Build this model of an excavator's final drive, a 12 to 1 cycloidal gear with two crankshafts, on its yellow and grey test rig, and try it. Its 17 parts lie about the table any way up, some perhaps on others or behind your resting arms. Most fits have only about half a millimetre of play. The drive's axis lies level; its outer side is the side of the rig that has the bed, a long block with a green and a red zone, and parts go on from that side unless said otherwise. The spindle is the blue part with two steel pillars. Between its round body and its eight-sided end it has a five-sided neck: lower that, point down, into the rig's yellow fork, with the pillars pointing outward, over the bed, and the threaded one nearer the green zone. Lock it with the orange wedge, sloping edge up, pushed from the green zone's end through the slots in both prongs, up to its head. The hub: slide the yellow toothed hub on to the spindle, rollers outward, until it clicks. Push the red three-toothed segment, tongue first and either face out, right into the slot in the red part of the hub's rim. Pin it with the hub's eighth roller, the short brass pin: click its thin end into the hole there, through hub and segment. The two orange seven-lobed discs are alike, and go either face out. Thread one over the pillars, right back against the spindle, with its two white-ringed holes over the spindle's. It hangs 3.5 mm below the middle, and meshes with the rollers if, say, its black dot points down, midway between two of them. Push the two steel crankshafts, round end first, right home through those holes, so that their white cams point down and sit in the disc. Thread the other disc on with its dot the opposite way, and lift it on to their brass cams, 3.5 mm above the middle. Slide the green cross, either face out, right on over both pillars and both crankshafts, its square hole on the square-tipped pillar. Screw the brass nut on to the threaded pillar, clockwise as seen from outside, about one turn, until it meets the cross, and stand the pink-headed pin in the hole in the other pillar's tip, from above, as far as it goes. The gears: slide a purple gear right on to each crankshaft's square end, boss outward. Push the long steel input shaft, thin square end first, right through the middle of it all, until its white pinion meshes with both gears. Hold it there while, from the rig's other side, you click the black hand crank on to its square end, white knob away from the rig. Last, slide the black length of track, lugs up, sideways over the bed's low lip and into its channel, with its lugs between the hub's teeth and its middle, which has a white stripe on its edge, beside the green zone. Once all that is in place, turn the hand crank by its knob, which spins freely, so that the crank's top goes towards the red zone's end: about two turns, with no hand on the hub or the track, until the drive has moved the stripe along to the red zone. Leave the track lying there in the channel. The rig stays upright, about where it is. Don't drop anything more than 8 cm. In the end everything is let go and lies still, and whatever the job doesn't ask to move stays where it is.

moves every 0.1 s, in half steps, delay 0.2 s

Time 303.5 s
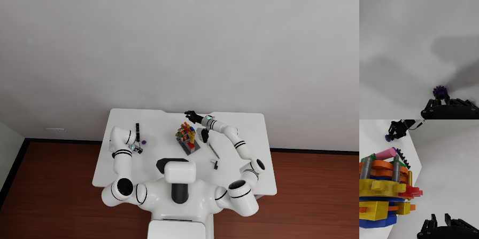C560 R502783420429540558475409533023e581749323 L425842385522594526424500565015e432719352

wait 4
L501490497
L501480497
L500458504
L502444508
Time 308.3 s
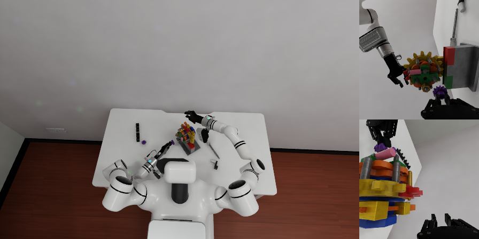C560 R502783420429540558475409533023e581749323 L479810384563504578495600500015e417755325

L512498505500498496490
L517498507
L516500505500498496490
L514498506
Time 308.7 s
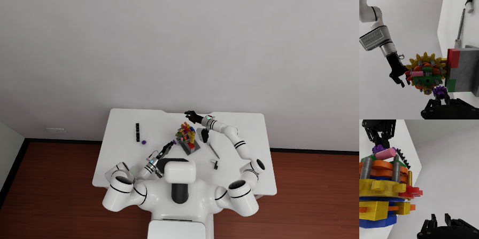C560 R502783420429540558475409533023e581749323 L482809384562501578499600499015e419757323

L512500505
L506500504
hold
hold
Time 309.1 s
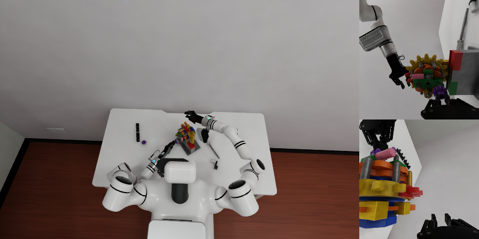C560 R502783420429540558475409533023e581749323 L484809385562500579501600499015e421758322

hold
L504500503498500496490
L509500504
L510500506
L510500506
L510500506
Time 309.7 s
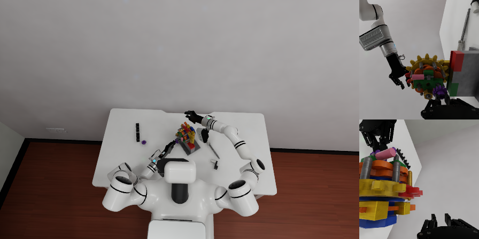C560 R502783420429540558475409533023e581749323 L485809386562500579502600499015e422758322

L510500506
L505498504
hold
hold
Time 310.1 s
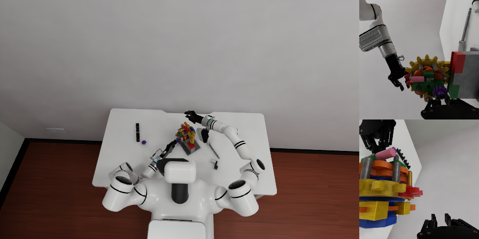C560 R502783420429540558475409533023e581749323 L487809387562500579502600499015e423758323

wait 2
L504500503
L507500505499498498490
L512500505
L512500505
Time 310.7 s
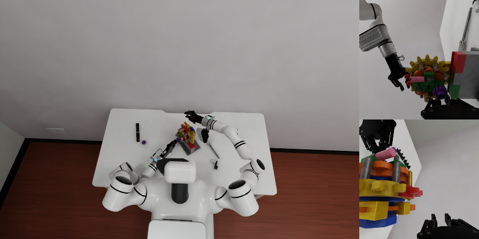C560 R502783420429540558475409533023e581749323 L487809388561500579502600498015e423758323

L513500507
L513498507
L506498504
hold
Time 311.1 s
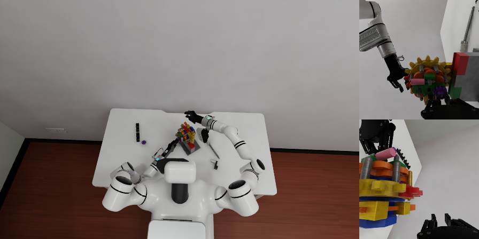C560 R502783420429540558475409533023e581749323 L490809389561500579503600498015e425758323

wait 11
L503500501500500500514
L503500501500500500514
L503500501500500500512
hold
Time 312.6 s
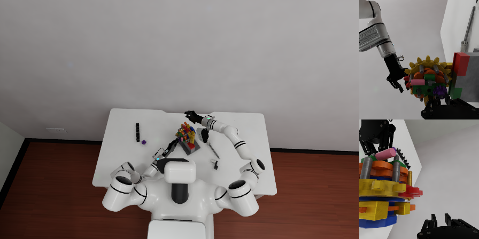C560 R502783420429540558475409533023e581749323 L490809389561500579503600498026e425758323

hold
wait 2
L497500495
L493500490
L490500489
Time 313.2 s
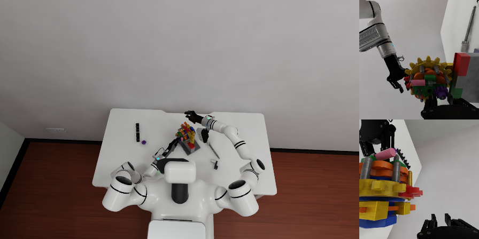C560 R502783420429540558475409533023e581749323 L490809389561500579503600498029e425758323

L490502489
L484502481
L479500477
L483500480
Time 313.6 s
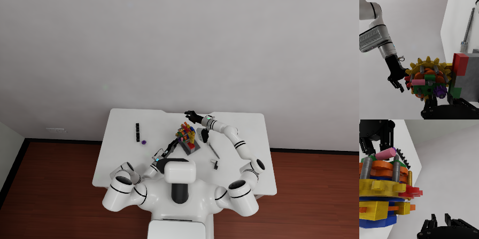C560 R502783420429540558475409533023e581749323 L488809387561500579503600498029e424758323

L485500483
L487502484
L488502486
L489502488e480502488
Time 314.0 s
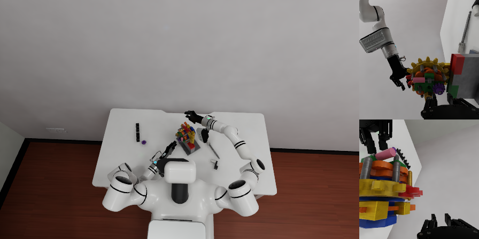C560 R502783420429540558475409533023e581749323 L485809383561500579503600498029e421758321

L487500488e479500486
L485502488
L491502491
L496500497
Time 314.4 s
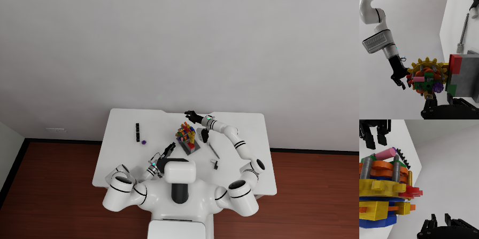C560 R502783420429540558475409533023e581749323 L484809381561500579503600498029e419759320

hold
hold
hold
R493492486487502509500 L480508506494498514512
R487482471476506519500 L464516509485496528512
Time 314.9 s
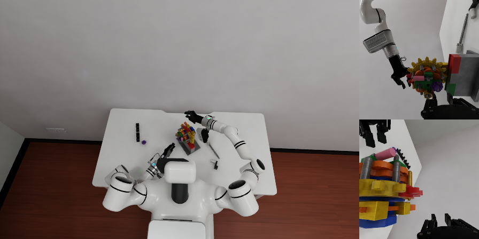C560 R502783420429540558475409533023e581749322 L483809380561500579503600498029e416757321

R486478464475506522500 L452516520482494531508
R489482465474506520500 L452516520484494531500
R488480463472506521500 L454516519484494531500
R488478463475506522500 L457516517484494531500
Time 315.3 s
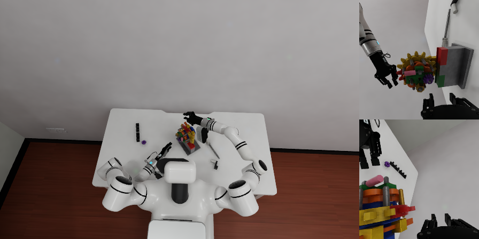C560 R499779414425540554492415552023e584748321 L476813382556522580481597487040e409748328

R489480465475506522500 L457514517484496531500
R488480463473506523500 L457516517482496531500e478442527
R486482464472506521500 L456514520482496531500e484442526
R486484464472506521500 L456514516481496530500
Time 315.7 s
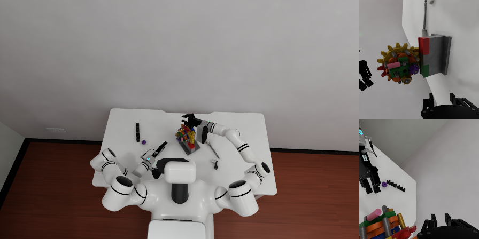C560 R496774406421537550508426567023e586748318 L467817385546543578459588475040e405736335

R486486464474504520500 L457514517483496529500
R488488463472504521500 L459514516482498527500
R488490463472506521500 L459514516481500528500
R486490464472506521500 L457512517480500531500
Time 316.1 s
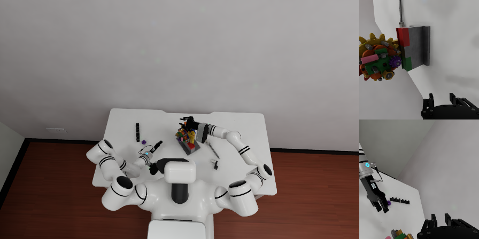C560 R493771399418534546522444580023e588749315 L458821388532562571442573463040e406724341

R486494464472504519500 L459512516481500530500
R486494464470504520500 L462514517481502528500
R485498463470504520500 L459516516478502527500
R484500463470504520500 L458512519479502529500
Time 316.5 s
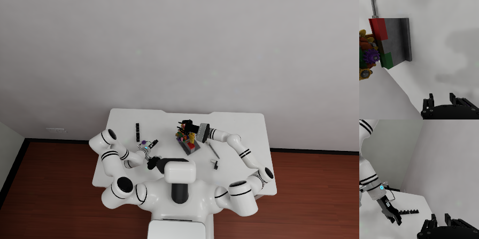C560 R490769392415531542532467589023e589750312 L449825390518578560428552454040e416711348

R484502463470504520500 L462512517479504529500e658442527
R485504463470504520500 L472510521479512529500
R485506463469502518500 L471512517479510529500
R484506463469502518500 L464514514479508529500
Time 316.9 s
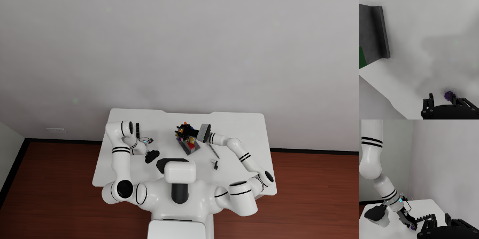C560 R487769385412527539538492592023e589753308 L439828393501589546419528448040e437702353

R484506463469502518500 L466516513476508528500
R486508464471502517500 L464516509477504525500
R491506478483502511500 L480510506486502516500
R492504479483502511500 L496506500495502507500
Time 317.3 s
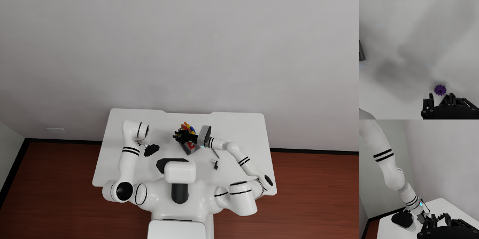C560 R484771377409524534539518590023e588755304 L431831396485594532414503449040e450703352

R491502478480502513500
R490504476481502512500
R493502486489500505500
R495502489489500505500
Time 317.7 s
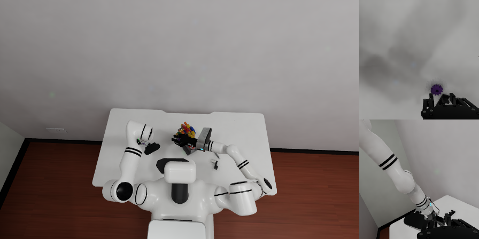C560 R482772373408521533538532587023e587757301 L430832396482594529414499449040e453705351

R494502488488502508500 Le488498504
R495504485488502508500 Le487496502
R494502488488502506500
R493500486488500506500
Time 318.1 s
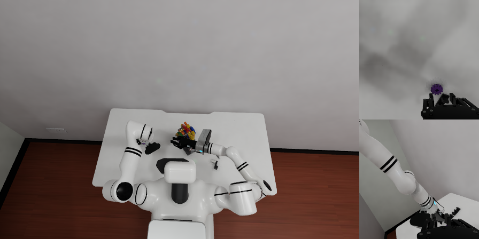C560 R481773371407520532538540584023e587758299 L430832396482594530414499449040e452705351

R495502489494500505500
R497502495
hold
hold
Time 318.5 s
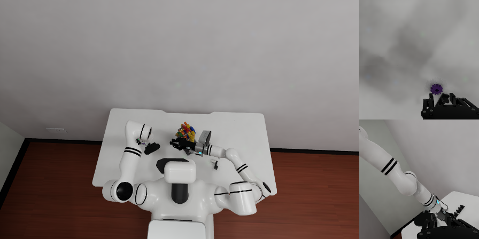C560 R480773369407518531536545581023e586759298 L430832396482594530414499450040e452704351

hold
hold
L496516506
L494530510
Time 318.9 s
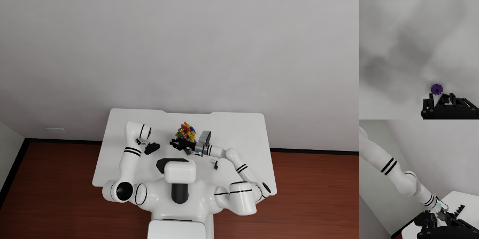C560 R480773369407518531536546581023e586759298 L430832396482594530414499449040e451705352

L497526504
L498522501
L498522505
L498522501499500498500
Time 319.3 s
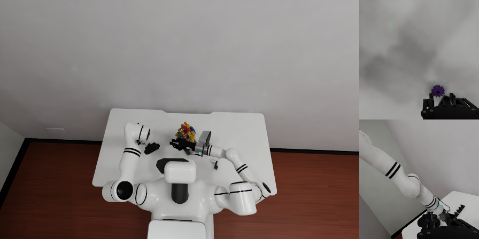C560 R480773369407518531536546581023e586759297 L429836398482594530414500449040e449709352

L500514500
L498512501
L499512503
L500512500
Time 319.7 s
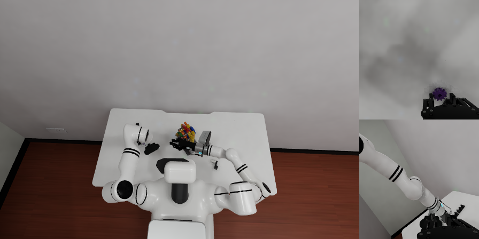C560 R480773369407518531536546581023e586759297 L428839399483594530414500449040e448712352

L500512500
L499514503
L500512500
L501506497500500500492
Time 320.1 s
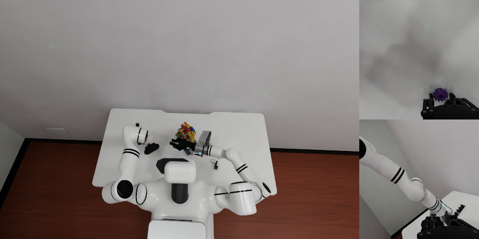C560 R480773369407518531536546581023e586759297 L428842400483594530414500449040e447715352

L503502496500500500492
L502502499500500500462
L501500502500502500467
L501500502500502500469
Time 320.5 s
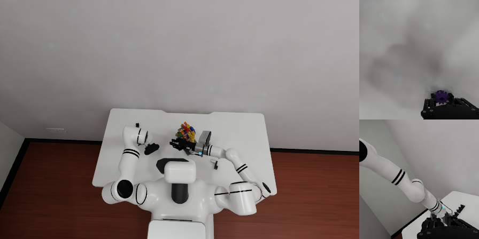C560 R480773369407518531536546581023e586759297 L428843400483594529414500448032e446716352

L500500500500500500469
L500500500500500500469
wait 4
L500490500
L500478500
L503456505
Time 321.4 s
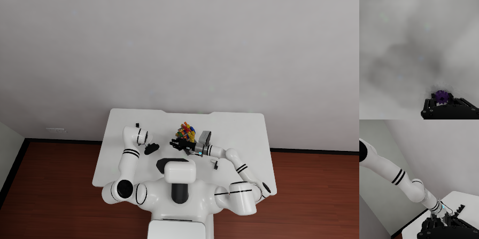C560 R480773369407518531536546581023e586759297 L428842399483594529414500449032e446714352

L503444505
L502462508
L504486507
L503498501
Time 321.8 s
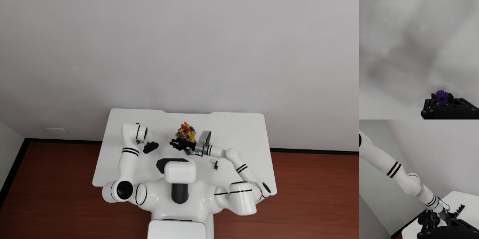C560 R480773369407518531536546581023e586759297 L428834400483594529414500449032e447708352

hold
hold
L502498504
hold
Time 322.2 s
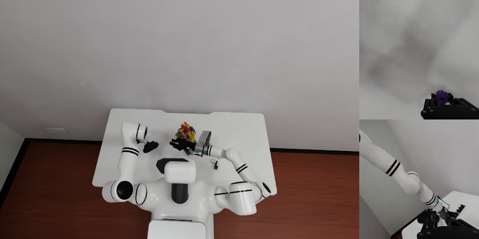C560 R480773369407518531536546581023e586759297 L428834399483594529414500449032e446706352

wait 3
L521468489493512499490
L544438475483524497490
L551422476481526494490
L545422475481526494490
L544424473481526494490
L547424474483526493490
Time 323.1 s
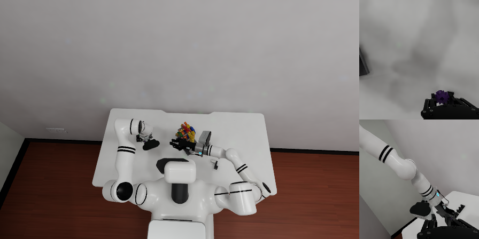C560 R480773369407518531536546581023e586759297 L438820394491598519405497468032e441693351

L546424472483528493490
L546424472483528493490
L547424474483526493490
L549424473484526490490e474478489
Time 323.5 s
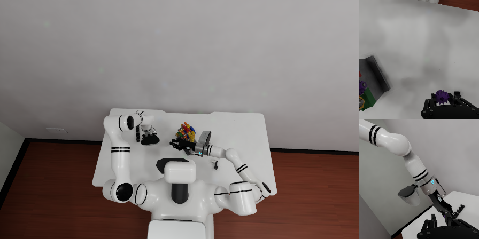C560 R480773369407518531536546581023e586759297 L448805388498600507401499490032e436683349

L548424471484528490490e473482491
L542426472484528490490
L544428471485526488490
L550426470485526488490
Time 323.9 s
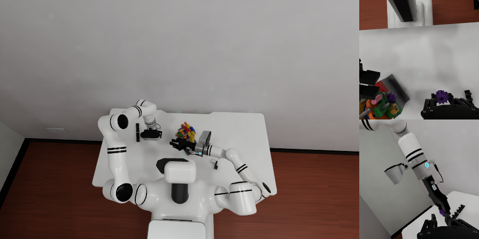C560 R480773369407518531536546581023e586759297 L459789382505600495401506511032e433678347

L550426470485528488490
L552426469485528488490
L530458480490516494490
L510490493
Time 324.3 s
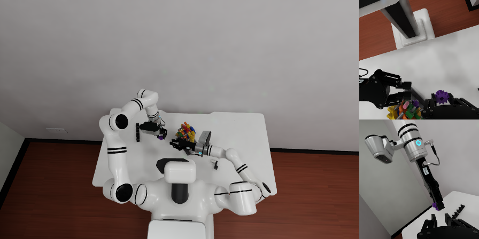C560 R480773369407518531536546581023e586759297 L469773376512598482406517530032e434677346

L498504496
L498504496
L498504496
hold
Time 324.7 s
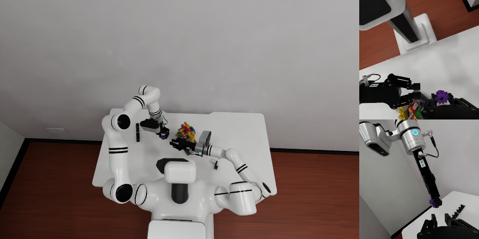C560 R480773369407518531536546581023e586759298 L470772375513597481407518532032e435677346

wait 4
R483502506497500499500
R466506513
R473502509
R478502509498500501500
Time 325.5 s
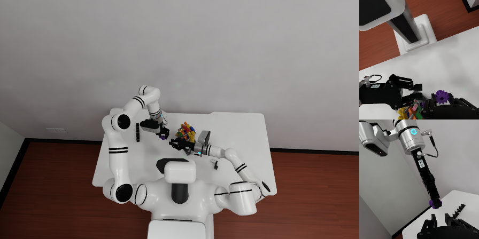C560 R477774370407519531536547581023e585759299 L470772375513597481407518532032e435677347

R476504510
R473502509
R483500506
R488500506
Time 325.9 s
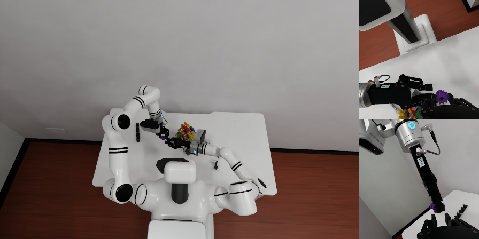C560 R472774371407519531536548580023e582760303 L470772375512597481407518532032e435677347

R488502506
R487502505
R487502505
R487502505
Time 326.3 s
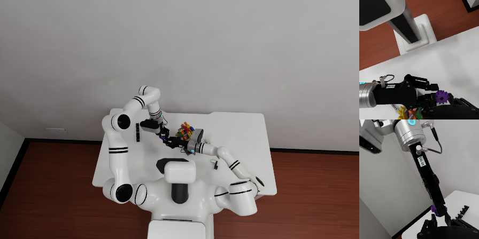C560 R470775372407519531536548580023e580760304 L470772375512597481407518532032e435677347

R488502506
R493502504500502500477
R498500501500502500477
R500498500500500500485
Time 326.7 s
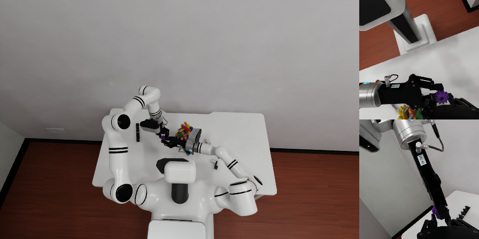C560 R468775373407519531537548580015e579761306 L470772375513597481407518532032e435677347

R501498502500500500485
R501498502500500500485
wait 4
L500498500500500500514
L500498500500500500514
L500500500500500500513
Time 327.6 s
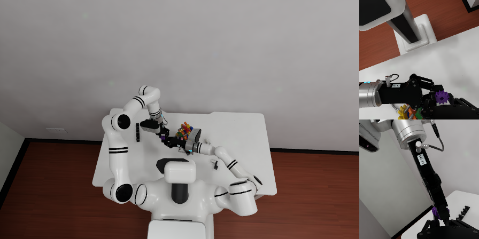C560 R468775373407519531537548580015e579761306 L470772375513597481407518532033e435677347

hold
hold
hold
hold
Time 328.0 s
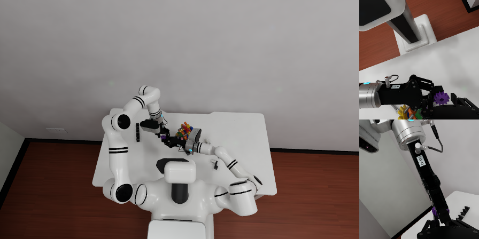C560 R468775373407519531537548580015e579761306 L470772375512597480407518532046e435677346

L499492503
L497484504
L499478503
L500476504
L499460507
L497444511
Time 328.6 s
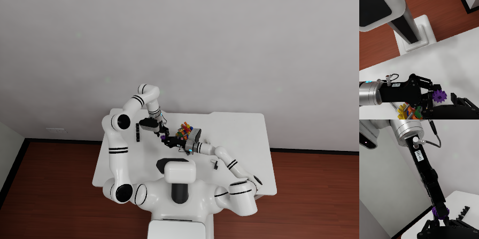C560 R468775373407519531537548580015e579761306 L469769375512597480407518531046e436677346

L502462508
L504488500
L504500495
L504498498
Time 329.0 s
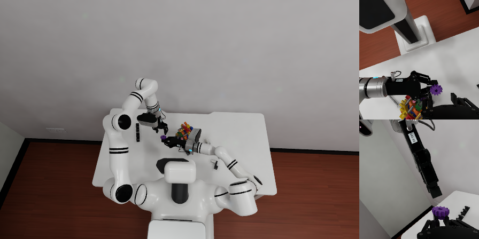C560 R468775373407519531537548580015e579761306 L468762377512597481407518531046e437676346

L504498500
L504498498
hold
hold
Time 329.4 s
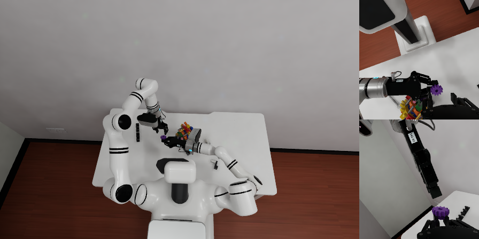C560 R468775373407519531537548580015e579761306 L468762377512597481407518531046e436676346

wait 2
L500522522511496495500
L500544545521494489500
L493544544521492492500
L495542543521492492500
